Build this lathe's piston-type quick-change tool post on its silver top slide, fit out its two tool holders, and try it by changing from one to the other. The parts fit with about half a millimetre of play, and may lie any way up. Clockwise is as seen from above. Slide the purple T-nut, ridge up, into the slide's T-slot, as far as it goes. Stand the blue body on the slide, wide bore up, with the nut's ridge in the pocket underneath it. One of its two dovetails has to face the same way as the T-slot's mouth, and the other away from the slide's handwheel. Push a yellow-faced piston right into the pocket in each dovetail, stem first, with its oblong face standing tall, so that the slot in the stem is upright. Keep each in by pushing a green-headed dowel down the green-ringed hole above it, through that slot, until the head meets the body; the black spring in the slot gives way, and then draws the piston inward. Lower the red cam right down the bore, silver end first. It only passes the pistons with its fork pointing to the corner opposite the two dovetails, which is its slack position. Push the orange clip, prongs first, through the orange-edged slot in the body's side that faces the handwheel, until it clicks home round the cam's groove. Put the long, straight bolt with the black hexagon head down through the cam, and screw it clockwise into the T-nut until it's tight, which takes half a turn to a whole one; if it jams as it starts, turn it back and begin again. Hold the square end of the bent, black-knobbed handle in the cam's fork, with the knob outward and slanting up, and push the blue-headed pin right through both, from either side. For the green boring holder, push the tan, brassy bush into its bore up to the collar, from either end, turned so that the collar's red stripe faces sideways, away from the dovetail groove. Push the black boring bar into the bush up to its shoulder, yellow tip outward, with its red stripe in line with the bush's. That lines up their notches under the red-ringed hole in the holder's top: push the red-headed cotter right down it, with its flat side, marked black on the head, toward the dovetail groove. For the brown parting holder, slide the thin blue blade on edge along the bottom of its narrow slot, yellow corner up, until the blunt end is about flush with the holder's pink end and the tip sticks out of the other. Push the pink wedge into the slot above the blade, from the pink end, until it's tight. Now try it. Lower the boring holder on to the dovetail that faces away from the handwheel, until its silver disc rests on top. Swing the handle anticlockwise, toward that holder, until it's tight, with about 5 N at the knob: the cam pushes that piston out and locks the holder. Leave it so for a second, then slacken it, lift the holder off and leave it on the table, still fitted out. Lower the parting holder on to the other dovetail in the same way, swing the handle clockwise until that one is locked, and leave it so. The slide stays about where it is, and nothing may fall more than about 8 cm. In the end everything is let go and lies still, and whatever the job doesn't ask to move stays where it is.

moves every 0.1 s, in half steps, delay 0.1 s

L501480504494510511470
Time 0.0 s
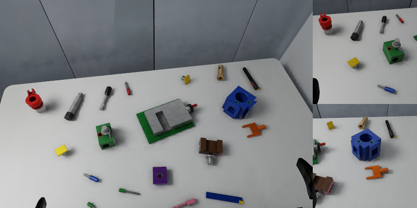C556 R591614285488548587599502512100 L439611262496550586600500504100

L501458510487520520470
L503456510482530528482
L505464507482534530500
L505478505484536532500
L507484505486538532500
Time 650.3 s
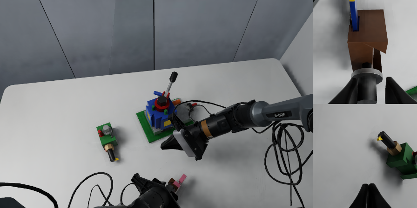C556 R507658310419557490446432549000 L512662281534584542421501562028

L487450476
L492460481
L497476490
L503488496
L504492497
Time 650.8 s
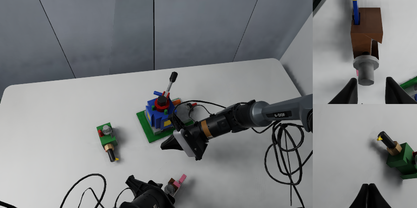C556 R507658310419557490446432549000 L509656278534584543421501561028

L506492497
L506492499
L506494499
L506494501
L504496501
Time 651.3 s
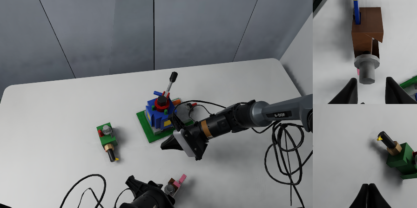C556 R507658310419557490446432549000 L509656278534584543421501562028

L504496501
L504496501
L504498501
hold
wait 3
L480486512496484497517
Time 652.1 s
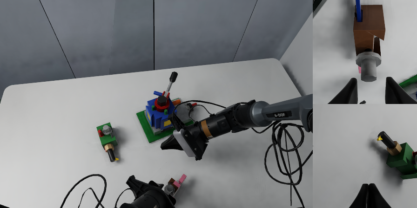C556 R507658310419557490446432549000 L510655278535583543421501562028

L461472523495468495517
L447468535493456495509
L440470540492450497500
L442478541490450497500
L442482539488450496500
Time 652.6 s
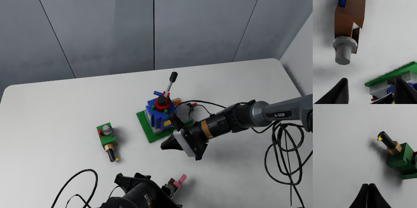C556 R507658310419557490446432549000 L503650282527584547409506542044

L445486537486452496500
L445488533486452496500
L447490531484452496500
L448492527485452494500
L450492526483454494500
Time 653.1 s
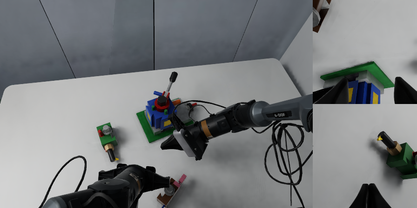C556 R507658310419557490446432549000 L492647290514587547401511508044

L450494524483454494500
L453496520483454494500
L455498518481454491500
L457498517481454491500
L459498517481454489500
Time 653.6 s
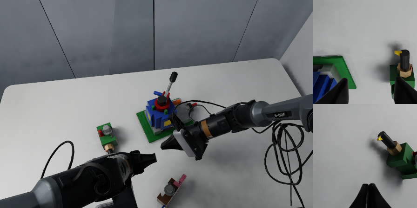C556 R507658310419557490446432549000 L482646294504592539404515475044

L462500515481454489500
L464502513479456489500
L466506514479456489500
L466506512480456487500
L468508512480456487500
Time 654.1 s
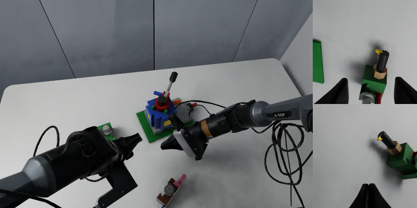C556 R507658310419557490446432549000 L475645297501596528419517444044

L470506514480456485500
L474506515480456483500
L476506515480456483500
L478506517482456482500
L477508519482456482500
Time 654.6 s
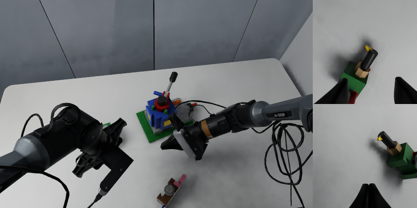C556 R507658310419557490446432549000 L469645300504598517442516420044

L477506521483456480500
L479506523483456478500
L478506525485456478500
L480508528487456476500
L480508530487458476500
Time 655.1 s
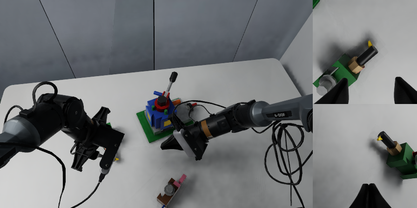C556 R507658310419557490446432549000 L465645304514598510471514405044

L480508532487458474500
L479508536489458474500
L479508538489456474500
L476510541491456475500
L476512545494456473500
